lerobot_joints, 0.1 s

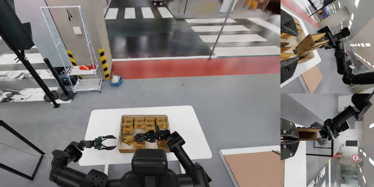R joints -11 -24 22 -114 -18 22 61, 371 72 244, 1 99 -14, 100 -1 0, 3. L joints -74 67 -126 -73 62 -79 -50, 350 218 234, 4 -99 -10, -90 0 -44, 48. Camera -98 42 1249, 69 -3 -72, -5 -100 -1
{"right_j1.pos": -10.9, "right_j2.pos": -23.7, "right_j3.pos": 22.3, "right_j4.pos": -114.3, "right_j5.pos": -18.2, "right_j6.pos": 22.3, "right_j7.pos": 61.3, "right_grip.pos": 3, "left_j1.pos": -73.8, "left_j2.pos": 67.2, "left_j3.pos": -125.7, "left_j4.pos": -72.5, "left_j5.pos": 61.6, "left_j6.pos": -79.2, "left_j7.pos": -49.8, "left_grip.pos": 51}

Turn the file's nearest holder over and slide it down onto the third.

{"right_j1.pos": -8.2, "right_j2.pos": -21.7, "right_j3.pos": 20.6, "right_j4.pos": -109.2, "right_j5.pos": -20.5, "right_j6.pos": 14.8, "right_j7.pos": 63.4, "right_grip.pos": 0, "left_j1.pos": -71.0, "left_j2.pos": 66.9, "left_j3.pos": -123.1, "left_j4.pos": -76.6, "left_j5.pos": 67.2, "left_j6.pos": -75.3, "left_j7.pos": -53.6, "left_grip.pos": 52}
